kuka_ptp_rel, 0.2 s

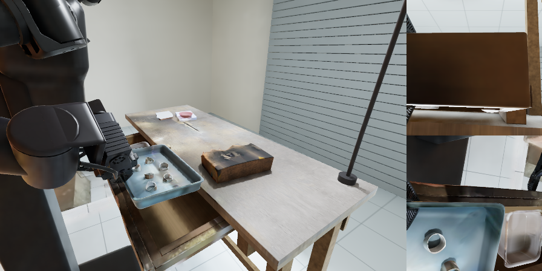R joints 68 -29 -41 -124 4 -36 74, 87 -282 58, 9 66 -75, 98 9 20, 6. L joints 48 18 -37 -82 125 -33 -69, 54 206 -107, 97 9 -20, 20 3 98, 73. Camera 60 -835 390, 42 82 -38, 89 -46 0

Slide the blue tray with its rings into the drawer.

R: PTP_REL {A1 -3.04, A2 -0.91, A3 3.98, A4 3.67, A5 3.52, A6 0.01, A7 -1.52}
R: GRIP(0.0)
L: GRIP(32.2)
